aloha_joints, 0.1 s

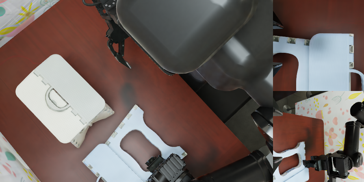R joints 73 -37 -6 -146 8 -2 53, 81 -87 257, 7 86 -51, 100 -7 0, 74. L joints 14 25 -11 -109 103 68 83, 246 193 71, 6 1 -100, 6 -100 0, 62. Camera 260 99 1173, -12 -13 -98, -75 66 0
[0.239, 0.443, -0.198, -1.908, 1.799, 1.181, 1.451, 0.58, 1.268, -0.644, -0.107, -2.552, 0.133, -0.034, 0.929, 0.69]

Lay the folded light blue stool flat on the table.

[0.234, 0.479, -0.228, -1.924, 1.813, 1.140, 1.447, 0.57, 1.268, -0.644, -0.107, -2.552, 0.133, -0.034, 0.929, 0.69]
